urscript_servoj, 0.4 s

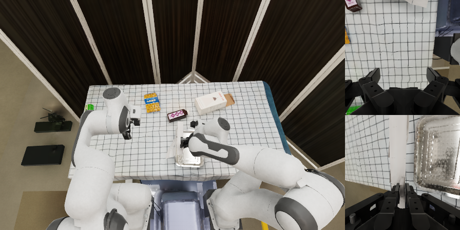R joints 44 -37 -19 -175 33 152 -41, 276 -37 192, 3 51 -86, -7 -86 -51, 10. L joints -1 -40 0 -153 0 113 45, 332 244 306, -1 -1 -100, -100 1 1, 85. Camera -118 13 1253, 49 1 -87, -3 -100 -2
servoj([0.7697, -0.6459, -0.3278, -3.0473, 0.5704, 2.6488, -0.7070]) # right
rq_move(225) # right
servoj([-0.0135, -0.6927, 0.0078, -2.6692, -0.0054, 1.9650, 0.7803]) # left
rq_move(0) # left

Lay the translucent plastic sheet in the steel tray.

servoj([0.7349, -0.6518, -0.2917, -3.0615, 0.5774, 2.6467, -0.7162]) # right
rq_move(255) # right
